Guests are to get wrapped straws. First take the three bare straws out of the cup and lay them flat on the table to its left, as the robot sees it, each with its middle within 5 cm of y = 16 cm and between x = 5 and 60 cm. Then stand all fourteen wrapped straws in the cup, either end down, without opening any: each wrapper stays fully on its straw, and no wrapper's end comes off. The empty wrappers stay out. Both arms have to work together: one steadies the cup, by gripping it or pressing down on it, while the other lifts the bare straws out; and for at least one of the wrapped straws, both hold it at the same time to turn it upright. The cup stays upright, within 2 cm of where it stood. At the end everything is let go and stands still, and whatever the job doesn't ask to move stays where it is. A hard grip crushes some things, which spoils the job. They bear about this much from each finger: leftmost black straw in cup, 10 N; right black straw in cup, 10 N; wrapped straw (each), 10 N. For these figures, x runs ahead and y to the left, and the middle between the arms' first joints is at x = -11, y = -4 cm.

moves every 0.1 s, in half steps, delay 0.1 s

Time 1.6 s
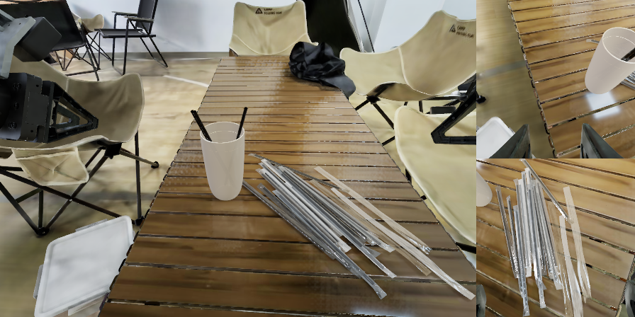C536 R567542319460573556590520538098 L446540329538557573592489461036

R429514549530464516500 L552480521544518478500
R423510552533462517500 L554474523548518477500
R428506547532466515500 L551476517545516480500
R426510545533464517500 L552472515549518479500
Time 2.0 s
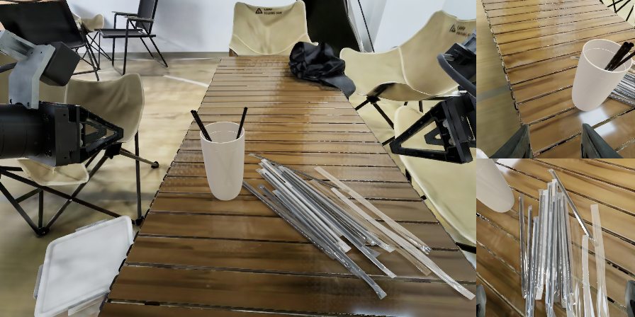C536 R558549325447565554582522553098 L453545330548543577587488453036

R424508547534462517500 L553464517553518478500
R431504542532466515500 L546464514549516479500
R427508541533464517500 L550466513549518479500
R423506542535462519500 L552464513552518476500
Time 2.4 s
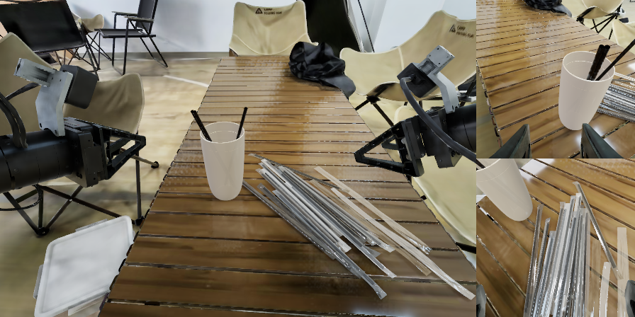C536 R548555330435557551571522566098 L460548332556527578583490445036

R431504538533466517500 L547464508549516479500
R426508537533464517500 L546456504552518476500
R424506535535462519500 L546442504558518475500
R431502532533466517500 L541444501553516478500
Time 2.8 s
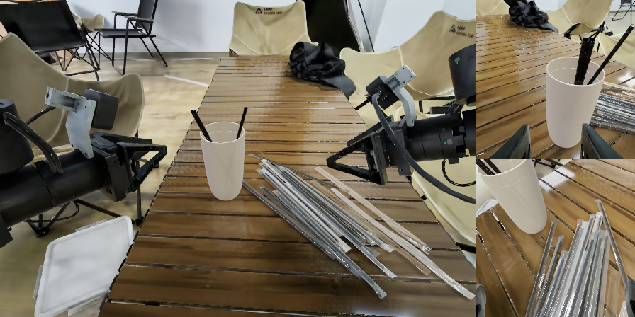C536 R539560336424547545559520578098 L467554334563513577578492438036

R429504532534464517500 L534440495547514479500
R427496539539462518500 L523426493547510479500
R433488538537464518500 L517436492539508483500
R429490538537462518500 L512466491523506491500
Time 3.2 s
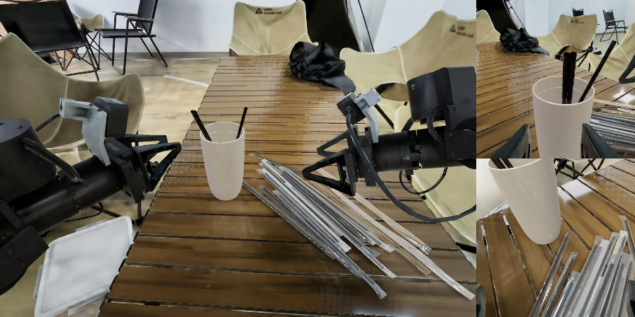C536 R529567340415539537546517587098 L471552336567498574574496433036

R426492535539462520500 L508484490509506496500
R433490531535466519500 L506494490502504498500
R438498524531466518500 L506500490
R445494520528470516500 L504500491
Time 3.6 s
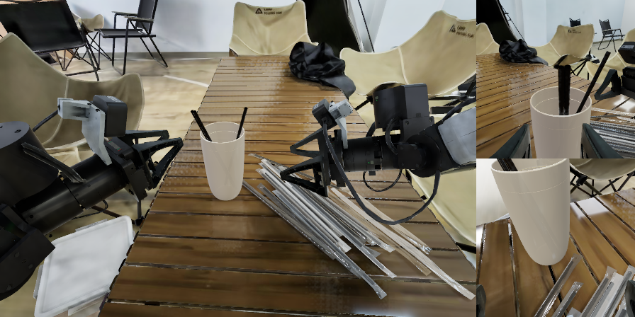C536 R520571346408529527531510594098 L472550336568494573573498432036

R449492521528472514500 L505498493
R454494514525474513500 L503498493
R464492506521480510500 L503498493
R470492505518482508500 L503498493
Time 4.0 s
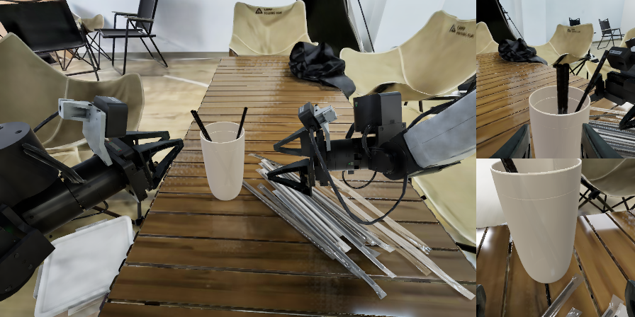C536 R514573350404522520521503598098 L472551335568494573573498432036

R474494504514484507500 L503496493
R473496506514484507500 L503496493
R476500503511486506500 L503498493
R481504498505488505500 L503496493
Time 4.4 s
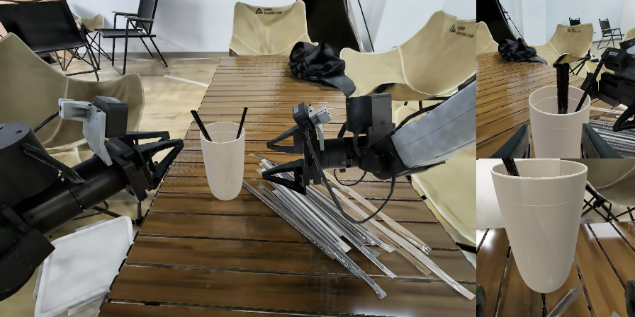C536 R511573351403519516516499599098 L472551335568494573573497432036

R486506493498490502500 L503496493
R490508492494492501500 L503496493
R492508492496494501500 L503496493
R490506492496494501500 L503496493
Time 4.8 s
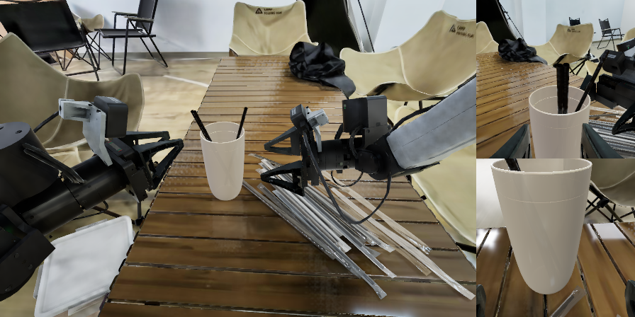C536 R511574351403519514514500599098 L472551335568494573573497432036

R490504494498494500500 L503496493
R490504494498494500500 L503496493
R490504494498494502500 L503496493
R491502496500494502500 L503496493
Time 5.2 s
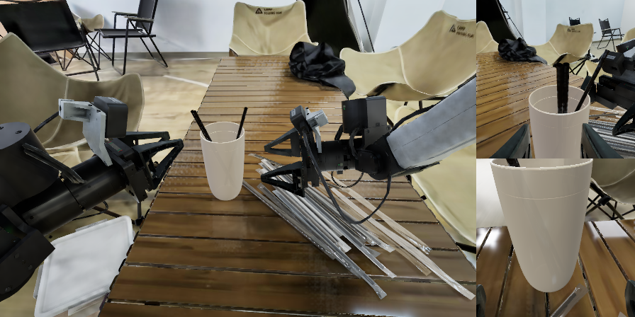C536 R511575350403519514514502599098 L472551335568494573573497432036

R491502496500494502500 L503496495
R491502496500494502500 L503496495
R491500496500494502500 L503496495
R491500496500494502500 L503494495
R491500496500494502500 L503496495
R491500496500494502500 L503496495
R491500496500494502500 L503496495
R491502496 L503496495
R493504495 L503496495
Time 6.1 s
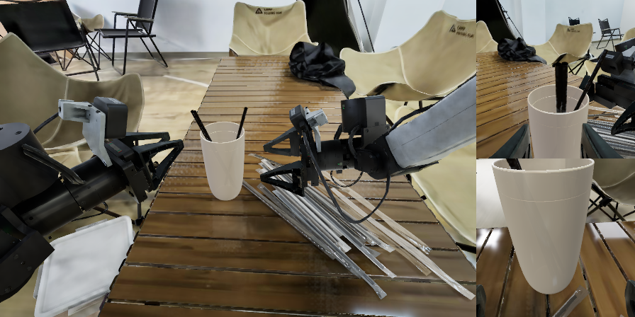C536 R510574350403519512513501599098 L472551335568494573573497431036

R497504497 L502494498
L500494498
L500494500
L500496500
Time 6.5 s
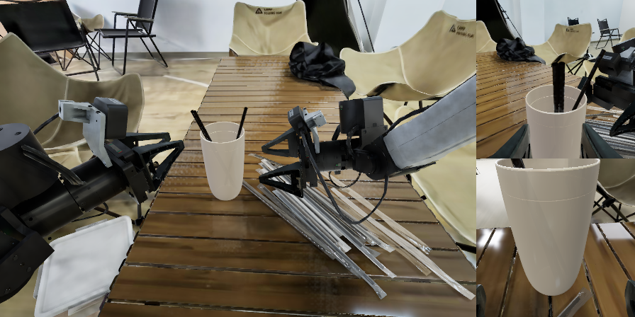C536 R509575350402518511512502599098 L473551334569494572572497431036

L500496500
L500496500
L500496500
L500496500
L500496500
R490502500501500504500 L505494505502498498500
R482504502501500506500 L510494508502494498500
R458510503503500514500 L525492519499486494500
R439508503503500522500 L532490532496478491500
R448500507504502520500 L520490536496476493500
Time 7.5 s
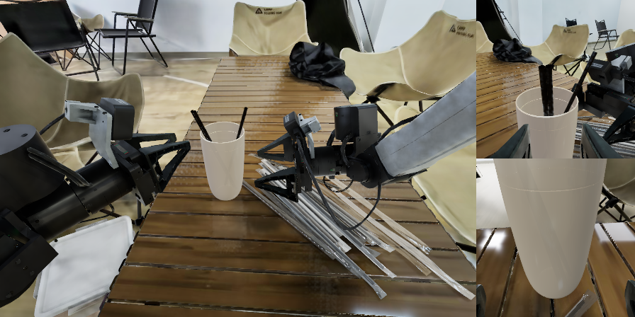C536 R506578349402515510510503599098 L477551333569494572572496431036

R453488510506506517500 L510492545496476493500
R462472521509508514500 L502498547497478495500
R462470525511510514500 L508502545495482497500
R471480519507508511500 L507500533498486498500
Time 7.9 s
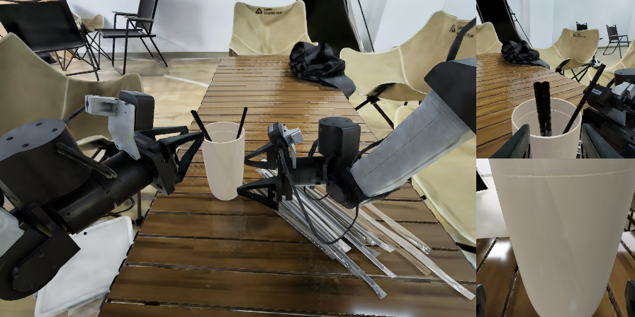C536 R498580349401509508508503600098 L480549338563492577577493436036

R476490513504508507500 L506496527500490498500
R481492515501508504500 L504502528498492500500
R481490516503510503500 L507506529496494501500
R481490515503508503500 L508504527
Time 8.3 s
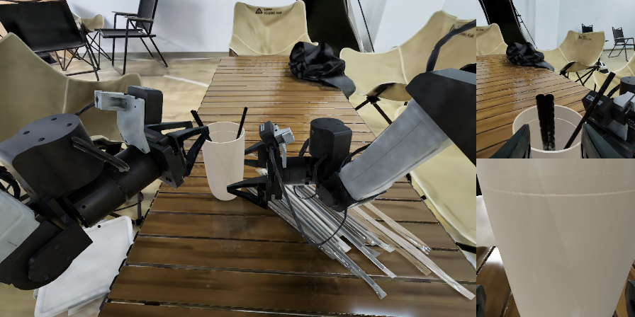C536 R493579349400506507507502600098 L482548340561491579578492438036

R483494514500508502500 L508506525
R483496514500508502500 L509510523497496503500
R483496514500508502500 L510512525497496503500
R487498513498508500500 L507512521497496503500
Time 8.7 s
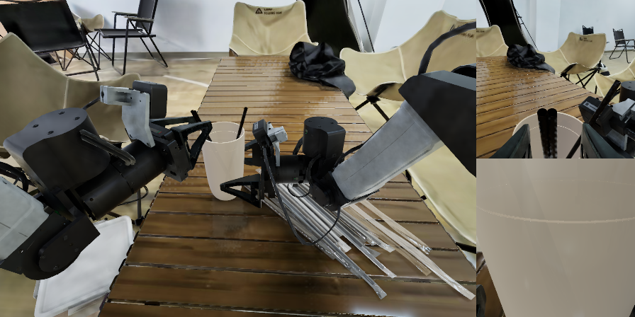C536 R490579350400505507507501600098 L483548342561491579578492439036

R492500512498508500500 L504508518
R499500513498510500500 L501506514
R501500512498510500474 L501506514
R503500512498508500474 L501506512
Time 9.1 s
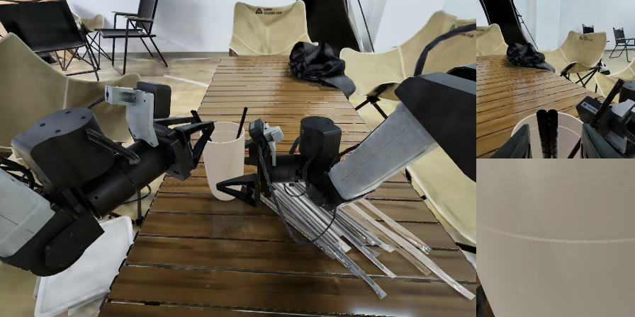C536 R489578350400505507507500600092 L483548343561491579579492439036

R502500510496508501485 L501506512
R502500508496508501495 L501506512
R502500508498508500495 L501506512
R502500508498506500495 L501506512
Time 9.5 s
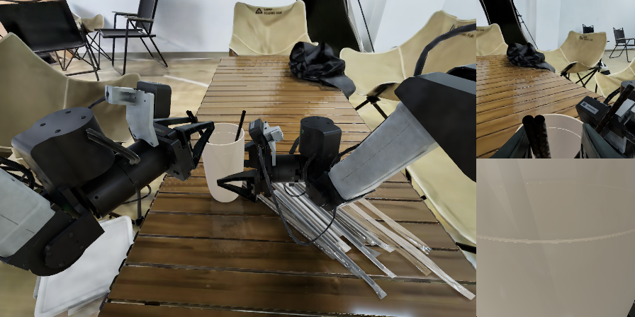C536 R489578350400505508508500600077 L483548343561491579579492439036

R502500508498506500505 L502506510
R502500508498506500500 L502508508
R502500508498506500500 L501506504498498500473
R502500508498506500500 L500504502498498500473
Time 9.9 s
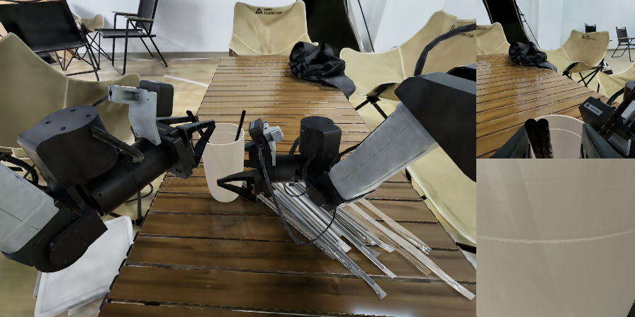C536 R489578350400505508508500600077 L484549344560492580579492440029

R502500508498506500500 L500502502500500500487
R501500506
R501500506
R501500506
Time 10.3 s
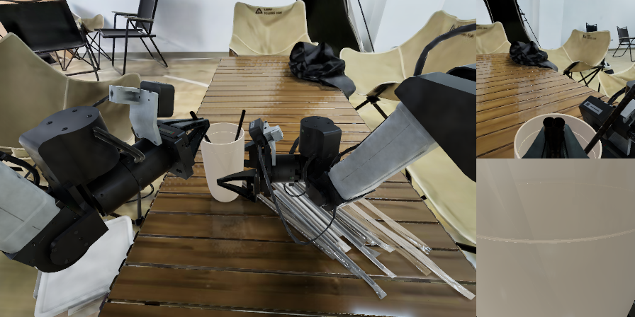C536 R489578351400505509509501600077 L484549345559492580580491440009

R501500506
R501500506
R501500506
R501500504
R501500504
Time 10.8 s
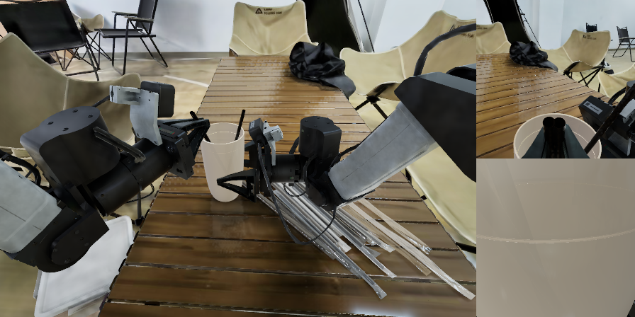C536 R489578351401505509509501600077 L484549345559492580580491440009

R501500504
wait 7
L500486498500498500500
L500468498500496498500
L496426499499490496500
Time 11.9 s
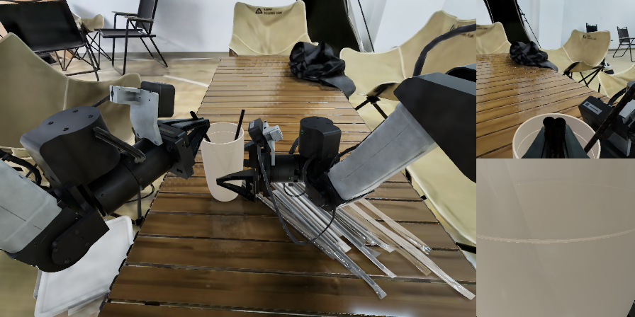C536 R489578351401505510510501599077 L484549345559492580580491440009

L494384499501484494500
L492354500500480492500
R501500494 L488356503496476493500
R501500494 L479380509485472499500
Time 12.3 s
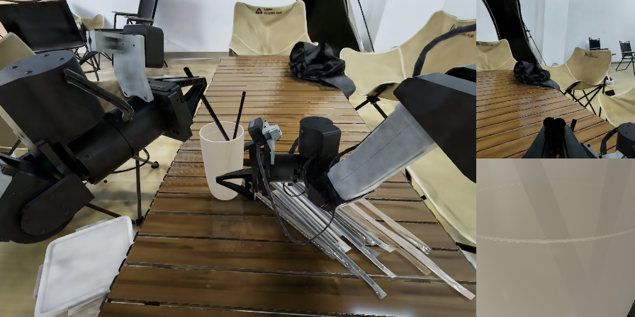C536 R489578352401505512512502599077 L484527344555484582582490443009

R500500492 L474396514478470503500
R501500494 L452424531466470514500
R501500494 L430448544456472522500
R499500494 L419502551447478530500
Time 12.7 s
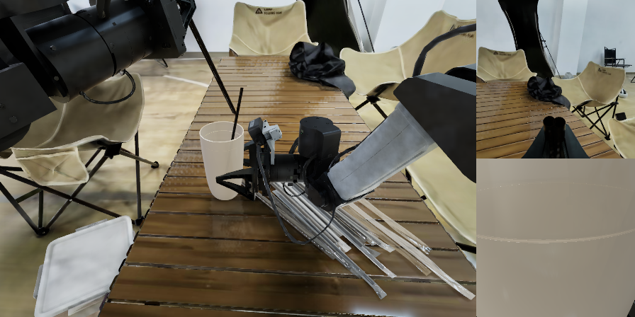C536 R489578352401505512512502599077 L482504346545486588587487453009

R499500494 L411548552444482533500
R499500494 L441572529451492527500
R501500494 L455584526451500527500
R501500494 L455576528453502527500
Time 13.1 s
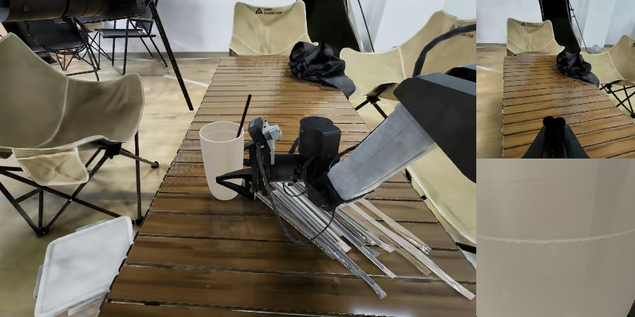C536 R489578352401505512512502599077 L469504355535510593593489466009

R501500494 L456548524464502522500
R501500494 L454546525464500522500
R499500494 L460554523460502523500
R499500494 L469544519467502520500
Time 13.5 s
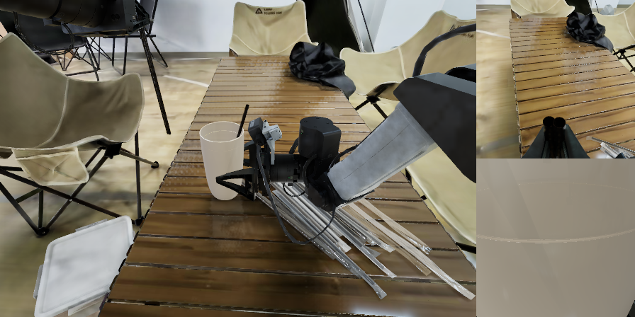C536 R489578352401505512512502599077 L462513361532532589595492469009

R499500494 L471558519466500520500
R501500496 L477570517462500521500
R501500496 L483550514469500517500
R501500496 L485560518467498518500
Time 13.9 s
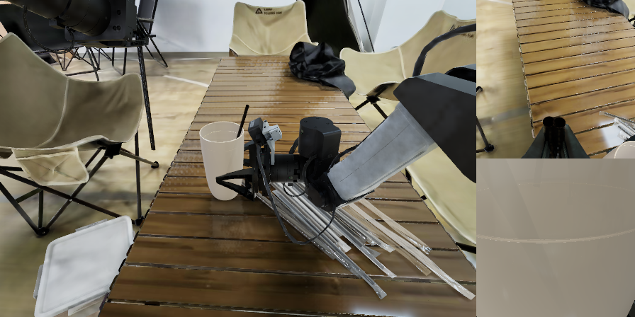C536 R489578352401505512512502599077 L458522367528550582596495471009

R499500496 L492568512465496516500
L492556512470494515500
L501566512469494515500
L506570509466492514500
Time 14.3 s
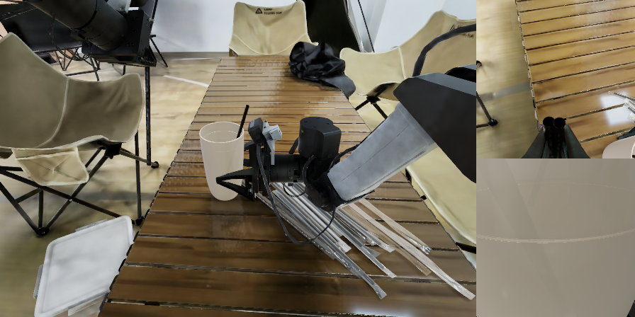C536 R489578352401505512512502599077 L458533370523565572596496472009

L511566512468490513500
L518572508466490512500
L520576506466488512500
L520576506466486512500
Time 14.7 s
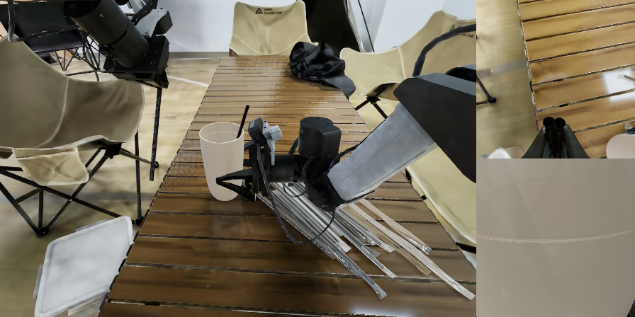C536 R489578351401505511511502599077 L461545374518578560597497475009

L520578506464486512500
L519580504464486512500
L517578504464486512500
L514574499466486512500
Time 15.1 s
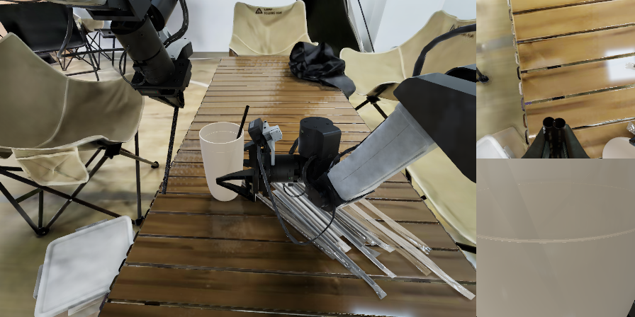C536 R489578351401505511511501599077 L467559378512588545598497480009

L511562495468488511500
L508552490472490510500
L503540487476490511500
L501534485480492511500
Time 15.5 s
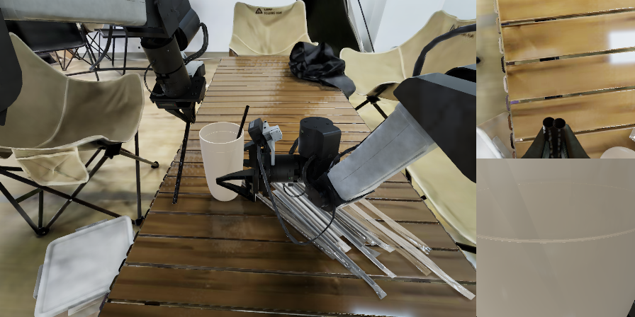C536 R489578351401505511511501599077 L470568380508593535599497484009

L498528484484492510500
L497524484486494509500
L495520487486494509500
L496518491488496509500
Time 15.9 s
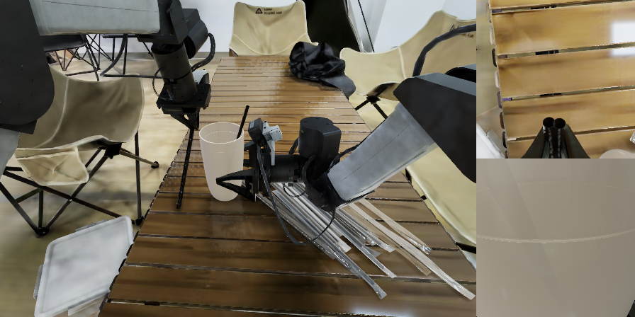C536 R489578351401505511511501599077 L472572380506595530599498486009

L498520490488496509500
L497524486486496509500
L497518484488496509500
L494512483490496508500
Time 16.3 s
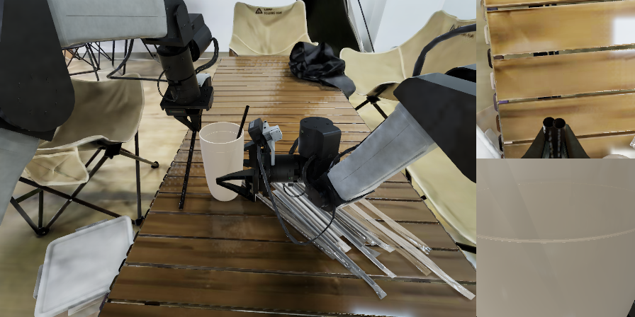C536 R489578351401505511511501599077 L473574381505596527599498487009

L492508481492498508500
L493506485493498508500
L493504487495498507500
L493504487495498507500
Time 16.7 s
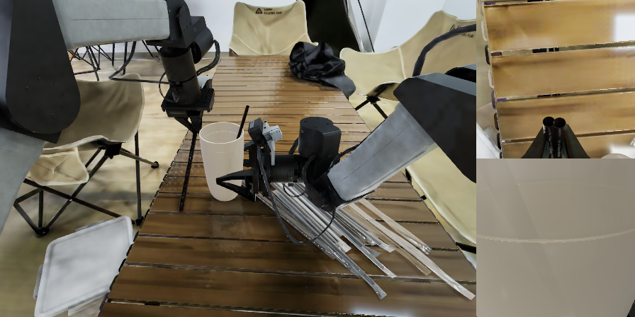C536 R489578351401505511511501599077 L473575381505597525599498488009

L493504487495498507500
L493506487495498507500
L491504488495498507500
L492504490495498505500
L492504490495498505500
L492504490495498505500
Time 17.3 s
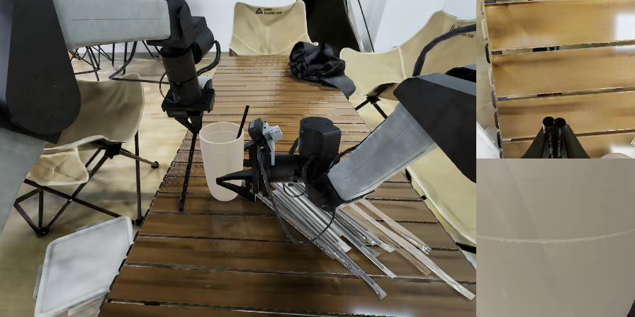C536 R489578351401505511511501599077 L473575380504597525599499488009

L492504492495498505500
L494504491497498505500
L494504493
L494504493
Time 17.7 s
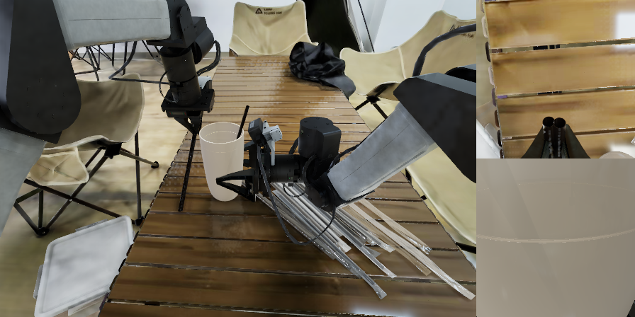C536 R489578351401505511511501599077 L472575380504597524599499488009

L494504493
L494504493
L494504493
L494504493
L494504493
L494504493
L496504493
L496504493
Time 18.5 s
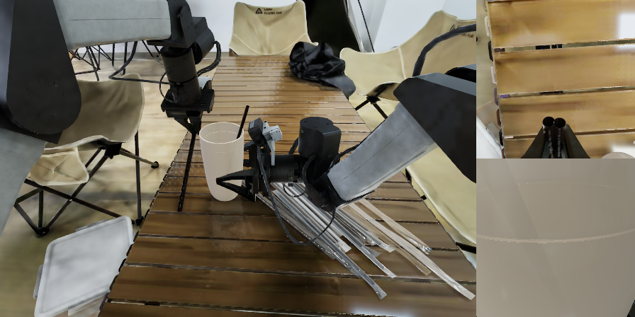C536 R489578351401505511511501599077 L472575380502597525599500489009

L496504493
L496504493
L497504495
L497502495
L497502495
L497502495
L499502494
L497502495
L497502495
L497502495
L499512494494500501500
L499522494490500502500
L501548494484500502500
